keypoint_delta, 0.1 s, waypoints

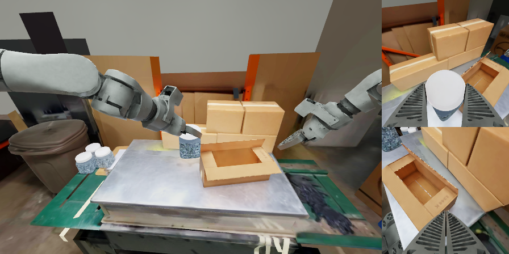R 378 401 525, -42 85 32, 62 0 79, 0. L -13 316 516, 41 66 63, 83 1 -55, 91. Base. Camera 576, -1 50 87, 100 1 0

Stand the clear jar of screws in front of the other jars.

R499499500502502499502502499 L470509505480502511512504485 B500500500
